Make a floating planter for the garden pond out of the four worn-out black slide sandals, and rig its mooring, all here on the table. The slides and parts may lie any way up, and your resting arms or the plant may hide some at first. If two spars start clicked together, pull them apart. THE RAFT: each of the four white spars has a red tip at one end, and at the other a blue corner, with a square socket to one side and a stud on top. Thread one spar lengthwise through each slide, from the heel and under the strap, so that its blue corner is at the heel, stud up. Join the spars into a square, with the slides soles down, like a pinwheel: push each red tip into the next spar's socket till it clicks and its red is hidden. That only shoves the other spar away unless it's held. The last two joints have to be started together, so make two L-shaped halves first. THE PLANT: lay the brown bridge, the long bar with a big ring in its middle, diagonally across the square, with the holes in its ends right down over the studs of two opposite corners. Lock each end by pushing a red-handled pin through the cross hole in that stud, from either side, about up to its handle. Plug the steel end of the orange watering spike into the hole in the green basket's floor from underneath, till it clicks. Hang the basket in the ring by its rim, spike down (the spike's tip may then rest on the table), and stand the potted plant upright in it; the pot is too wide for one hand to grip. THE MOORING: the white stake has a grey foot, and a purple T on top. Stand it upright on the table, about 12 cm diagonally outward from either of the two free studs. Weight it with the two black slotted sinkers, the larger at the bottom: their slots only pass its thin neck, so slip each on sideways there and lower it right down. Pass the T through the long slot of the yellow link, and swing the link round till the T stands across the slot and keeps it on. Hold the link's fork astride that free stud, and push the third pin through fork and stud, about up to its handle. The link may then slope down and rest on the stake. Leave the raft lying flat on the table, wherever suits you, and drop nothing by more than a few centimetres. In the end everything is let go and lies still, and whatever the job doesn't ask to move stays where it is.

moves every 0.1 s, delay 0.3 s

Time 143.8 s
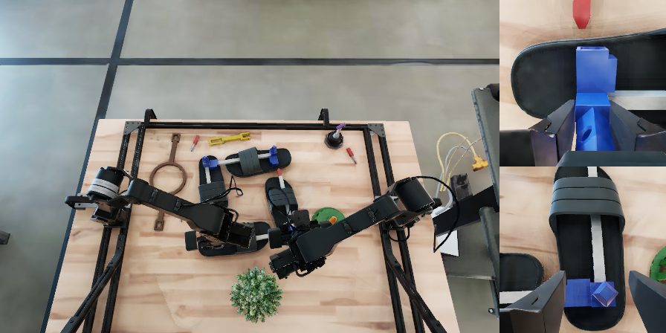C565 R537735315489581557599505512045 L480751301500600498599501517022

R491501549484528514500
R490501550484529513500
R490501551484530511500
R490500551484530510500
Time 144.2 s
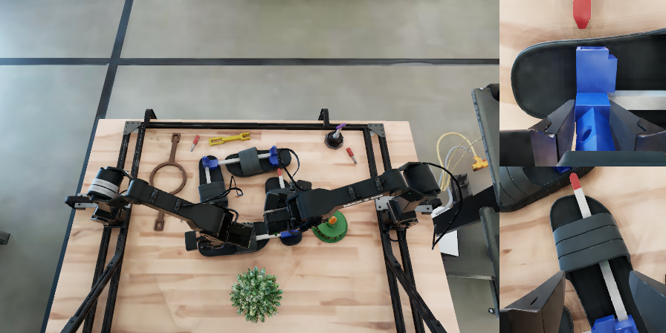C565 R533732332491589545595521478045 L480751301500600498599501517022

R491500551484531508500
R490500550484531508500
R490500550484531506500
R490500550484532504500
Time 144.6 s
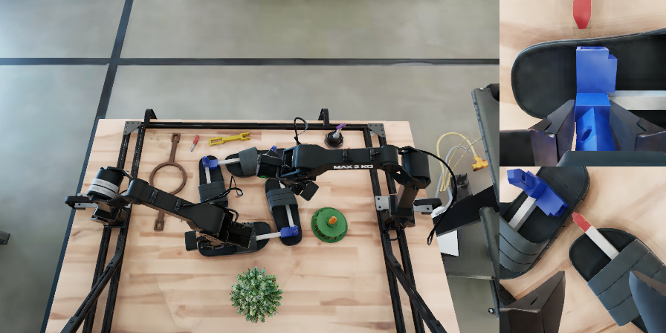C565 R529732353492596529572525435045 L480751301500600498599501517022

R492503543486528503500
R493508536489524502500
R494510525492516501500
R497509517494511500500
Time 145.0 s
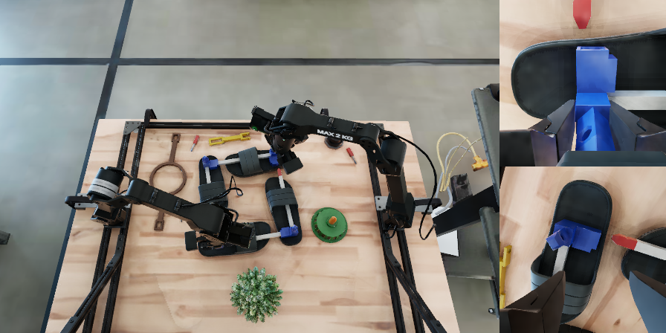C565 R525732373495599511535512407045 L480751301500600498599501517022

R498505507497506500500
R499502501
hold
hold
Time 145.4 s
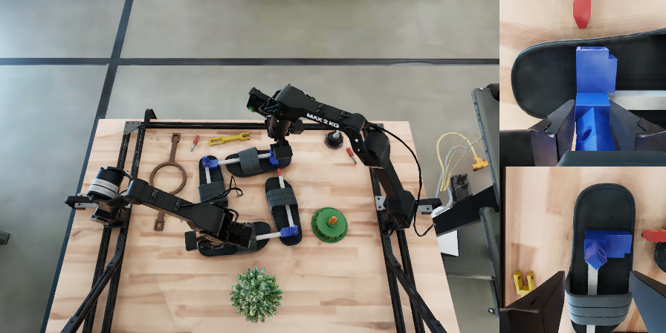C565 R523735381495600505518506402045 L480751301500600498599501517022

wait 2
R501509500499500499500
R501516500499499498500
R500526500498499497500
R500531500497500496500
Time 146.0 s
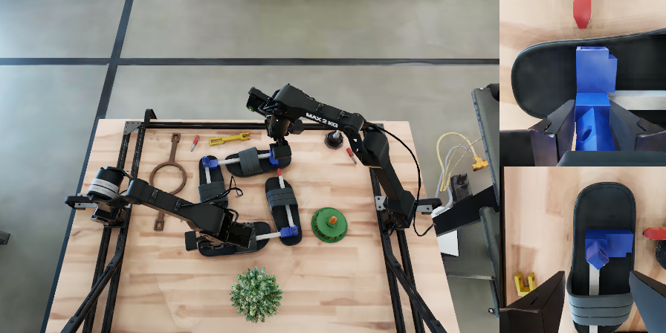C565 R523736381495600505518505402045 L480751301500600498599501517022

R500528500498501497500
R501521500499500498500
R500515500
R500513500
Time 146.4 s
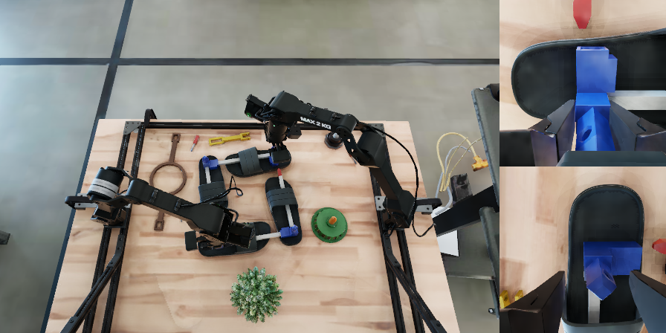C565 R524747381500600502519502402045 L480751301500600498599501517022

R500507500499500500460
R500502500499500500460
R500500500500500500467
R500500500500500500479
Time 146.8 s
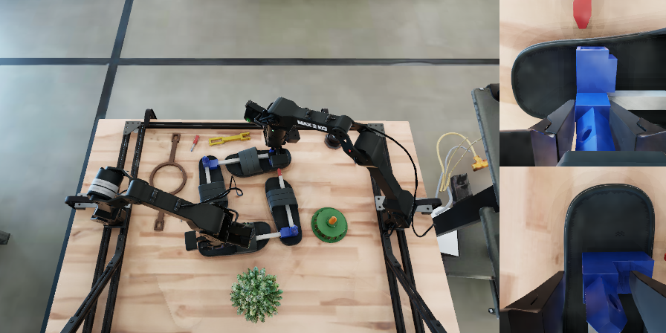C565 R524752381501600501519501402028 L480751301500600498599501517022

R501501500500500500479
R500500499500500500479
R501502499
R502502500498500500490
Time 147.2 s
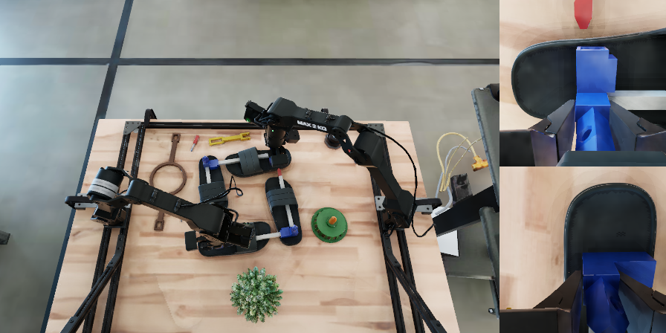C565 R524752381501600501519501402022 L480751301500600498599501517022

R502502500
hold
hold
hold
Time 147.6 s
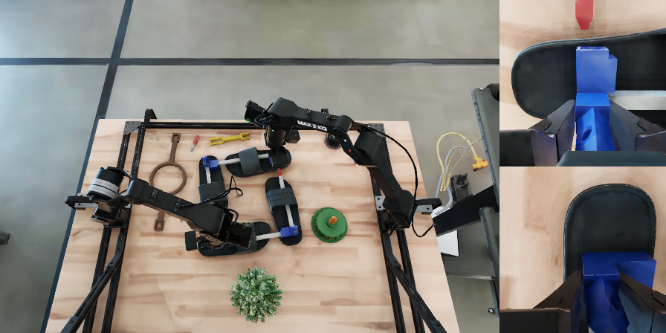C565 R524752381500600500519500402022 L480751301500600498599501517022

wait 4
R502500499 L498500502
R503500496 L496500503
R504500495 L496501506
R503500493 L497501507
R502500492 L497500508
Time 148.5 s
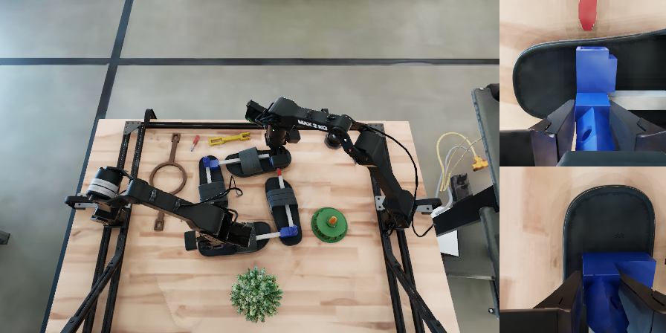C565 R525752380500600500519500402022 L479751301500600498599501517022

R501501491 L498500508
R501501491 L498500509
R501500491 L498500509
R502501491 L498500509
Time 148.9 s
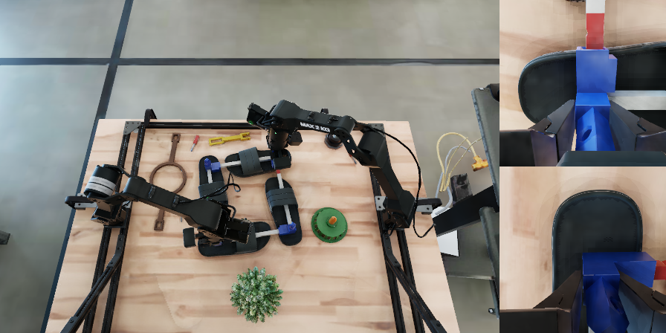C565 R526752377500600500519500402022 L478751304500600497599501517022

R502501490 L499500510
R501500492 L499501508
R500500494 L499500505
R499501497 L499500502
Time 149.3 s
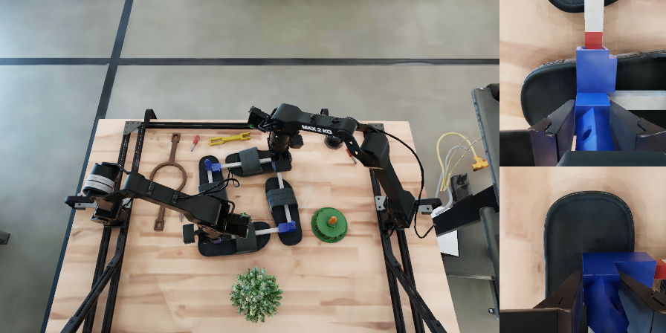C565 R527752376500600502517502401022 L478750306500600496599501515022

R499500497
R499500498 L500500502
R499501498 L500500502
R499500498
R499500498
R499500498 L500500502
R499500498
R500500497
R500500497
R500501497
R499500498
R499500498
R499499500 L501500498
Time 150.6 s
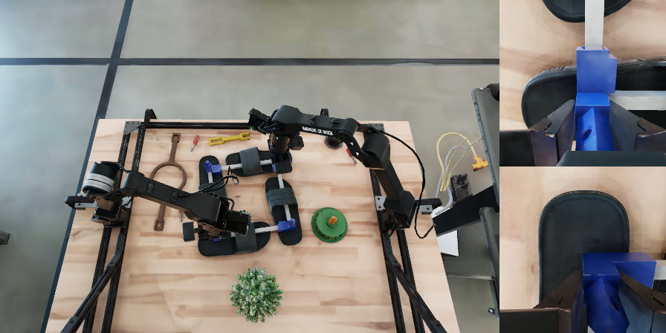C565 R527752375500600501517501402022 L478751307500600496599501516022

R498500502 L501500495
R498500501500499500516 L501500496500500500516
R499500499500499500516 L501500497500500500516
R499501499500499500514 L501500499499500500514
L500500497
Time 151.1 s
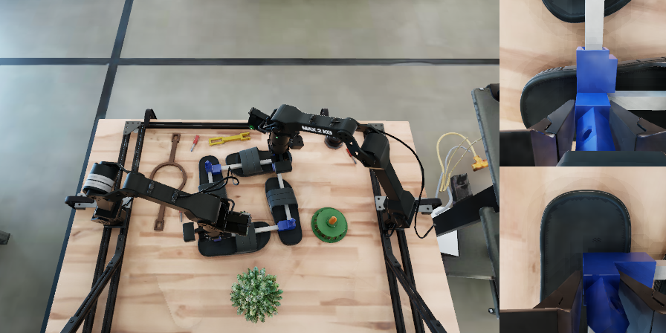C565 R527752375500600501518501402023 L478751307500600498599500517023

L500500497
L500500497
L500500497
R500489500 L500489497
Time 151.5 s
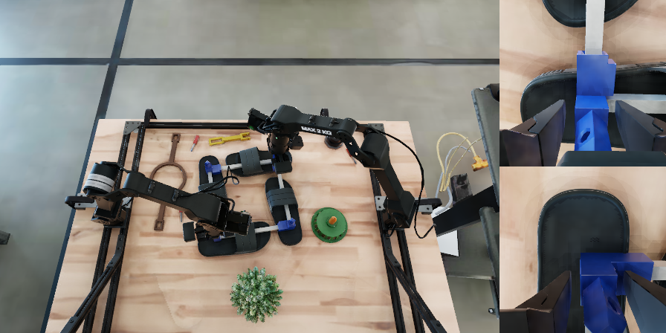C565 R527753375501600500519500402036 L478750307500600498598501518036

R500478500 L499478497
R502468501 L500467497
R504463501501499500500 L499461496
R516470505506494495500 L499470504499498500500
R526479509511490490500 L499482512499494500500
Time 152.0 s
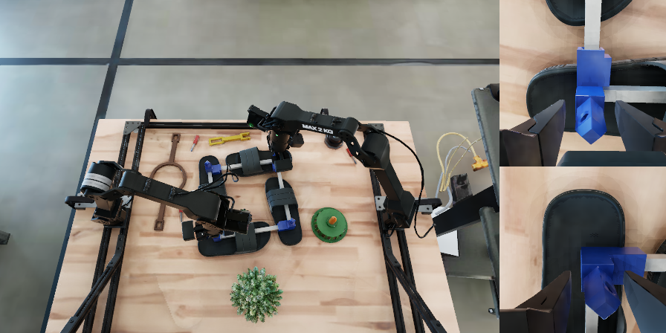C565 R527746375501600500519500402036 L478743307500600498598501518036

R540491514515485484500 L501494533500484499500
R548497517518482481500 L502498548500476498500
R554500518518480477500 L501501560499471498500
R554500519518480475500 L502501563499469497500
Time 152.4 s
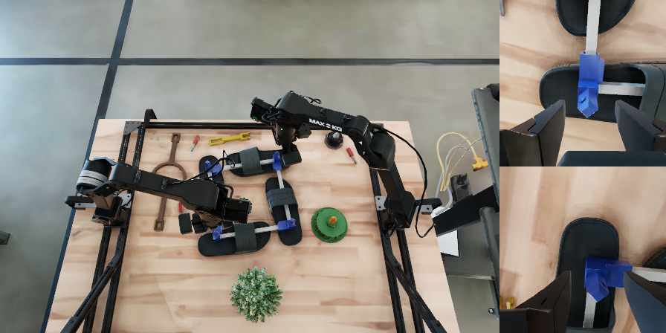C565 R536737378512598513532509406036 L478734313500600498596500528036

R554499518516481474500 L502500564499469497500
R554499518515482472500 L503499564498469497500
R547503516512485475500 L503501564498469497500
R540506514510488478500 L503504564498469496500
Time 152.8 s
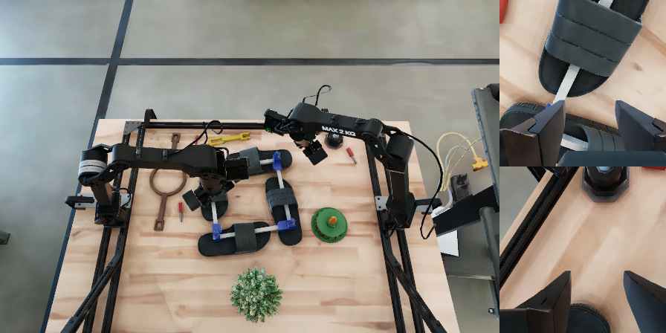C565 R558736385535584542562513422036 L479734340504600500575497567036

R527508510507493484500 L504508563497469496500
R518509506504496489500 L505512564497469496500
R508505502502498496500 L504516563497470496500
R503502500 L505518562497471496500
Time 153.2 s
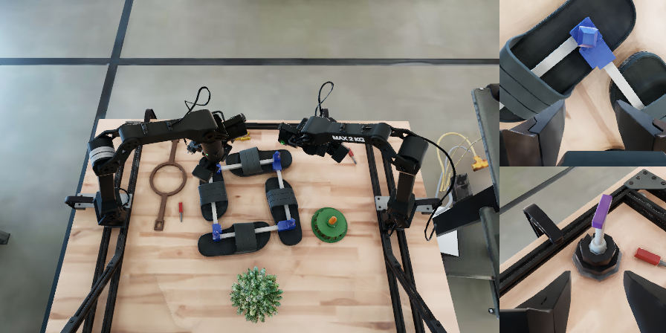C565 R575739391549563560577501436036 L480737370508600501533496594036

L504516553497475496500
L504513545497478496500
L505509530498485497500
L504507520498490498500
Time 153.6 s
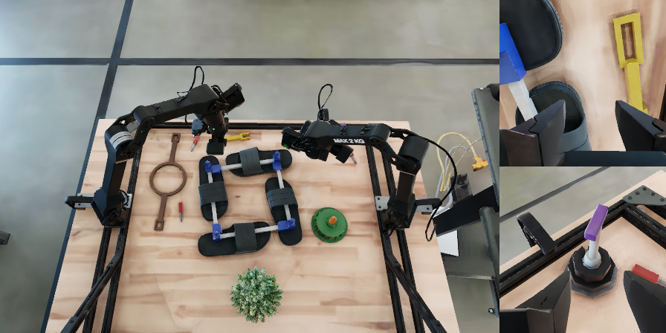C565 R576740391549561561578500438036 L480743392511599503497498600036

L504503507499496498500
L503501500
L503500498
L503500497
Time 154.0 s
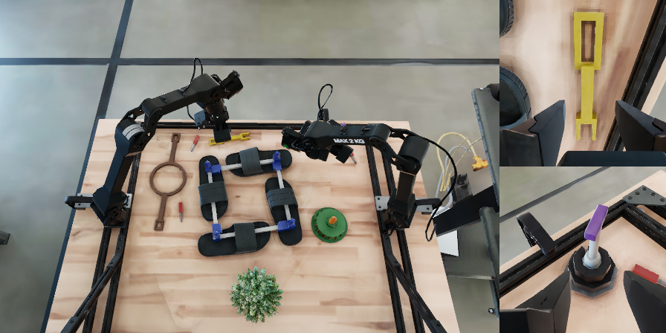C565 R576740391549561562578500438036 L481746402513599503480500598036

L503500498
L503501498
L503500498
L503500498
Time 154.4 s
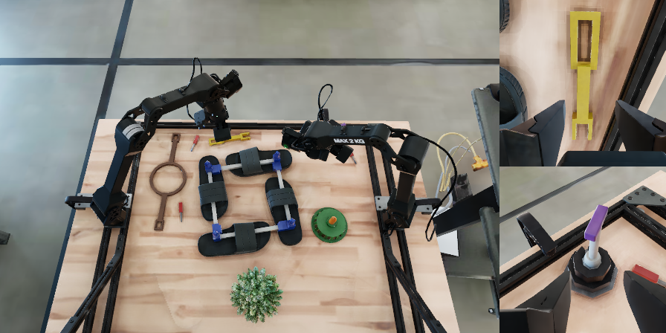C565 R576740391549561562578500438036 L481746402513599503480500598036

L503500498
L503500497
L502500498
L503500498
L503500497
L502501497
R504504506 L505508497
R509509511 L507515497
R514515517500501500500 L509524496
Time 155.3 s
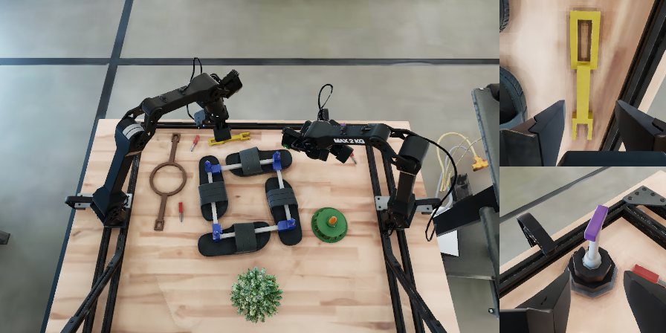C565 R576740391549561562578500438036 L481746402513599503480500598036

R516517520500502500500 L510531496
R515516518 L508528497
R511513514 L507521498
R508510510 L505515498
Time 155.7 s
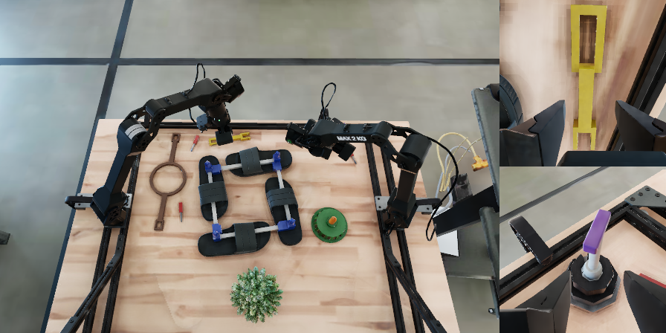C565 R581744397550562561577500436036 L483755402513599503480500598036

R507508508 L504513498
R503504503500500499463 L504507497499502500464
R501502500500500499463 L503503497499502500464
R499501500500500500476 L503501497499501499477
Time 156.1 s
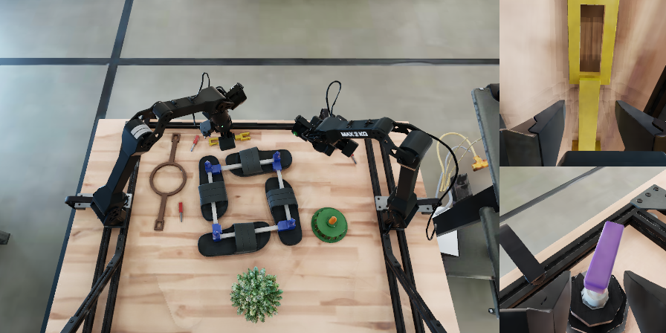C565 R585749402550562560577500436036 L484761402513599503480500598036

R500501500500500500491 L503501497499501499487
R500500500500500500491 L502500498499501500487
R500501500500500500491 L503500498500501500487
R500492500 L503492498
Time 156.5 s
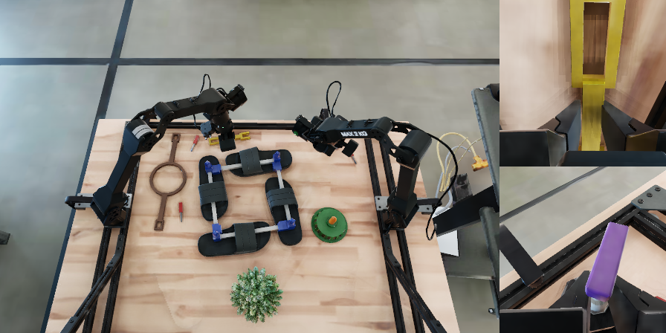C565 R585749402551561560577500436010 L484762402513599503480500598014

R501483499 L502483497
R500480500 L502480498
R500482500 L502483498
R499490501 L503490498
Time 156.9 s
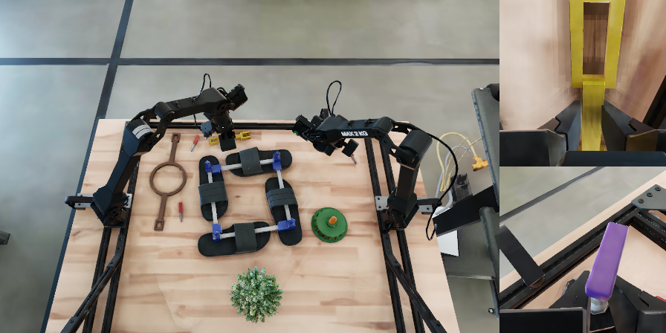C565 R585746401551562560577499436010 L484758401513599503480500598014

R500495501 L503496497
L503499498
L503500498
L502500498
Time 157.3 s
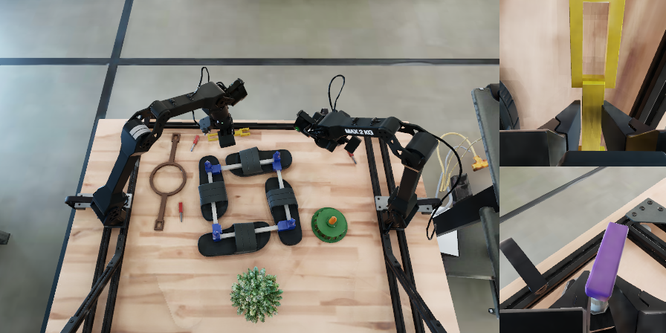C565 R585742401551562560577499436010 L484755401513599503480500598014

L503500498
L502501497
L503500498
L503500498
L503500498
L502500498
L502500498
L502500498
L503500497
R492497493498497500491 L503500497
R485494485496494500491 L502501498
R471487473493488501491 L502500499
R463483464490484502491 L501501498
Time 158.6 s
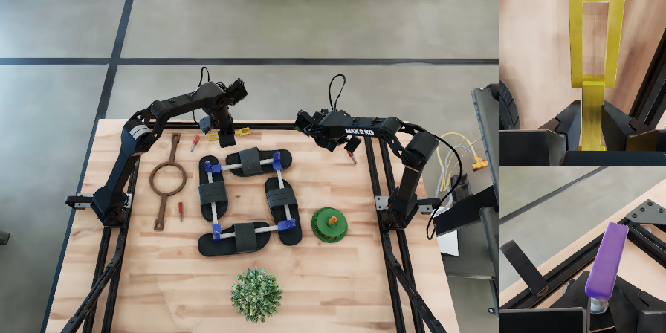C565 R583741400549563561578499438010 L484755401513599503481500598014

R456479458490481502491 L502501498
R455478456490480502491 L502500499
R455478456491479502491 L502499499
R455478455491479502491 L501501498
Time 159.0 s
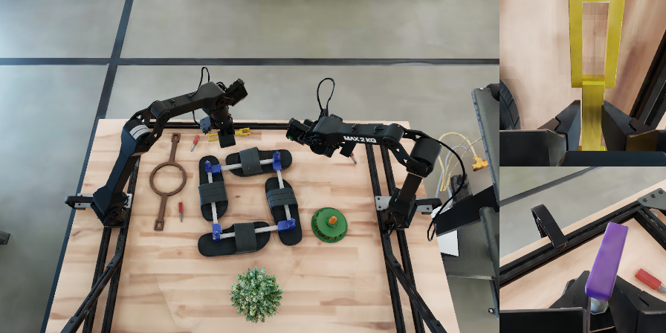C565 R570735388537570561588494454010 L484755401513599503480500598014

R455478456492479502491 L501501498
R455477456493479502491 L502500498
R455480455495478502491 L502500499
R453481455496477504491 L502500499
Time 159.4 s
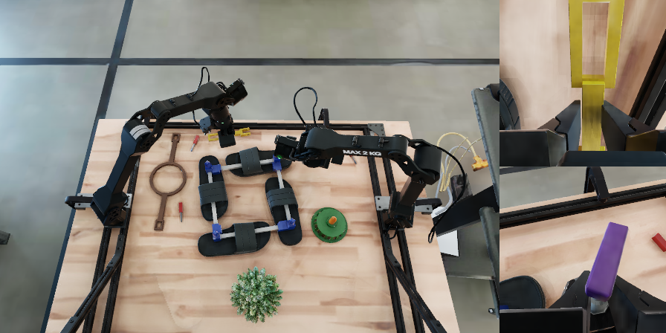C565 R552726371516578560598494482010 L484755401513599503480500598014

R452486454497477505491 L502500498
R452489454497477506491 L502500498
R452495454499477508491 L502500498
R451497452500476510491 L502500498
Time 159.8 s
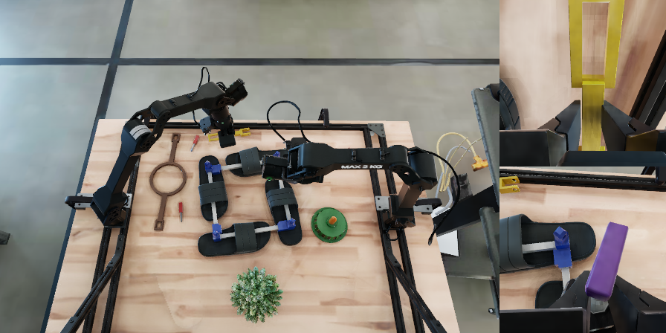C565 R531718351491582557599499517010 L484755401513599503481500598014

R450499453502477510491 L502500498
R451498453503477510491
R451498453504477510491
R451497452505477511491
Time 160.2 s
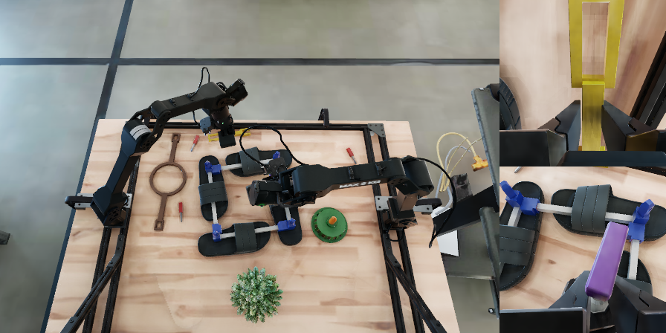C565 R511718332463579550587510548010 L485755401513599503481500598014

R451497452505478512491
R451497453506479512491
R451496452507479512491
R451495452508479513491
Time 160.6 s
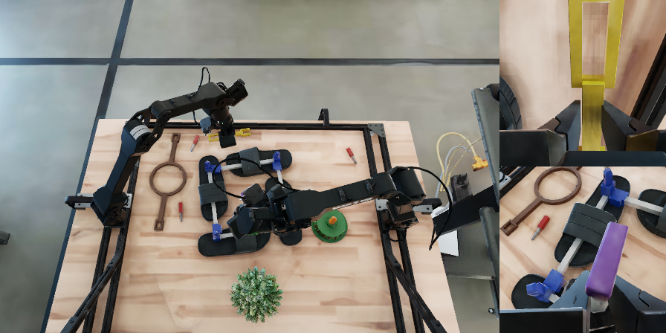C565 R494718316441570540569517571010 L485755401513599503481500598014

R452495453508480514491
R453495453509481514491
R459502459508484510491
R465510464508487507491
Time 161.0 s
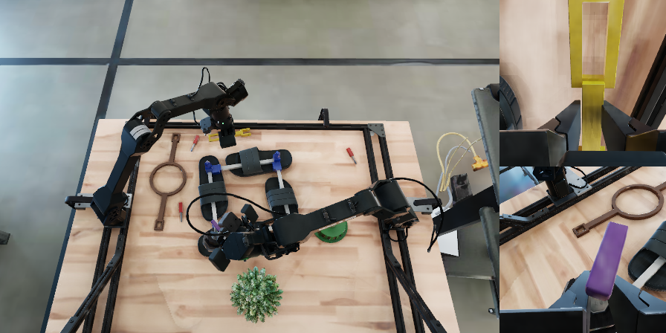C565 R474718297421555526542518589010 L485755401513599503481500598014

R476528476507491498491
R485542486506495491491
R493551494505497485491
R497552497504499484491
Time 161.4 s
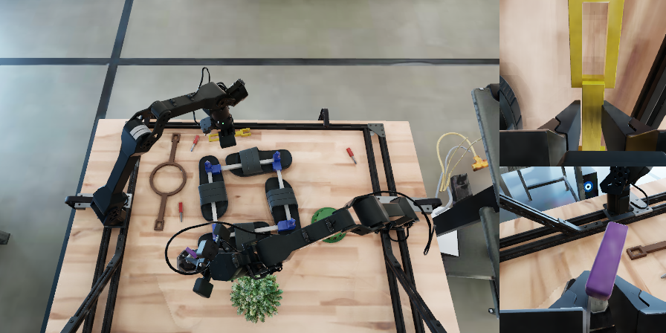C565 R460724283413546516523510597010 L485755401513599503481500598014

R499540498502499490491
R499529498500500496491
R499518499
R499510499
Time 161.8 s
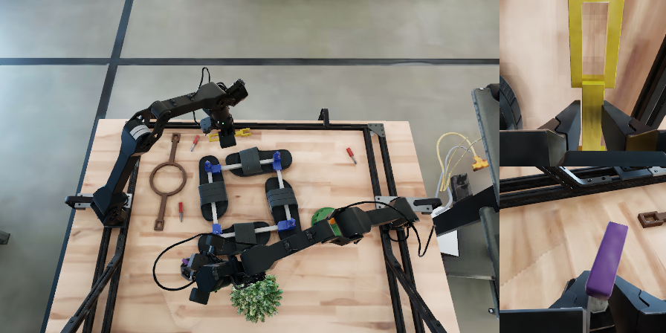C565 R459745283424562518522499598010 L485755401513599503481500598014

R499504499
R499500498
hold
hold
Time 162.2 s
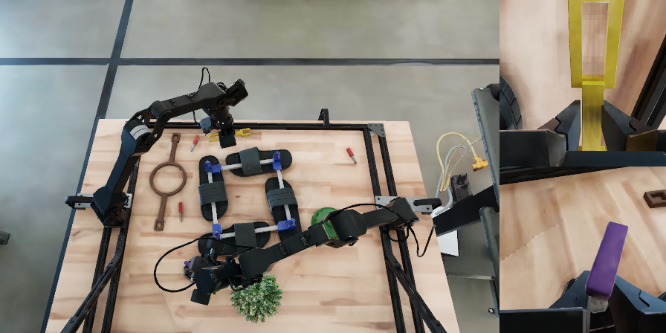C565 R459750283424562518522500597010 L485755401513599503481500598014

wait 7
R500500500500500500516 L498493494501506500490
R500499500500500500516 L495485488502512501490
R500499500500500500513 L492473476503524502490
R501504500 L490465469504531503490
R510499499 L489460464505535504490
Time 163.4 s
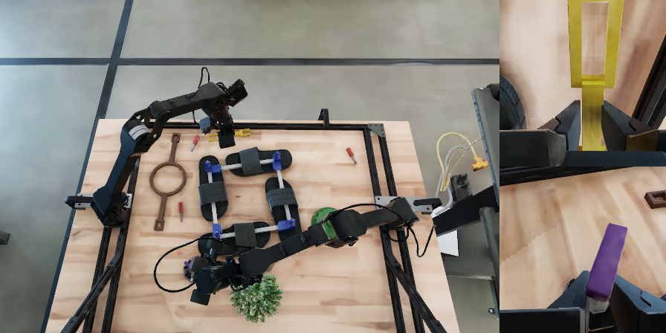C565 R458748282423561517522501597022 L484752399513599503488499599014

R518494497 L488459464505536504490
R525483495 L488460464505537504490
R528476495 L489462463504537504490
R525479500497502498500 L488470463504536505490
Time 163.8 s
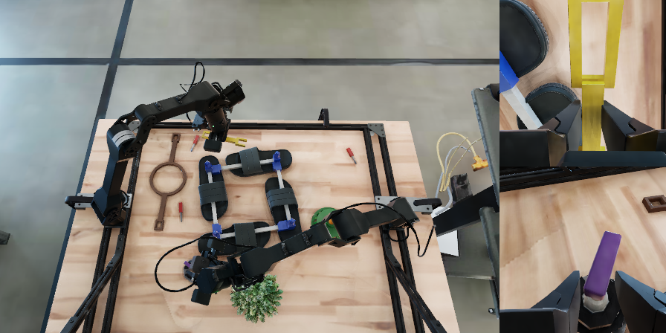C565 R461746282423561517522501598024 L480736385511599502534494594014

R521485505494503498500 L489476463504537504490
R524498517485509498500 L488487464503537504490
R529505524479513497500 L489493464503537504490
R534508531473518497500 L489498464503536505490
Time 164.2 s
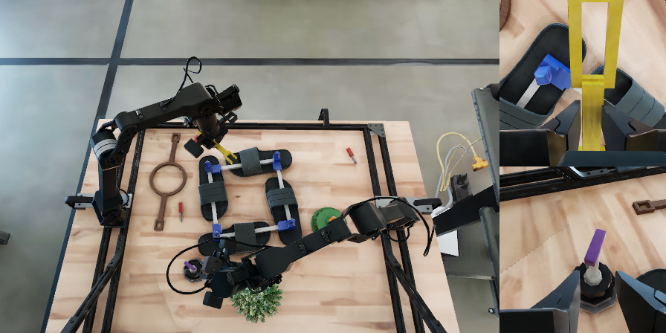C565 R472735282423562516526507596024 L475723369507600503580492559014

R537508533471519496500 L489500464502536505490
R538507533471520496500 L489501464502537504490
R538507533471521495500 L489501464502537504490
R538506533472522494500 L489501464502537504490
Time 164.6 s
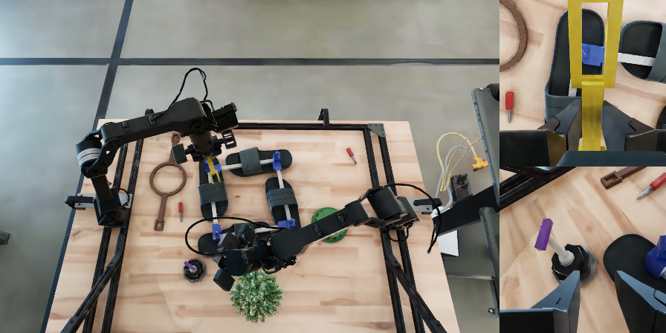C565 R483735292428568512546535581024 L471721356504600503598496518014

R539506533473522494500 L489501464501537504490
R539507534474523493500 L489501464501536505490
R539507534474523493500 L489501464501537505490
R539507534474524492500 L489501465500537504490
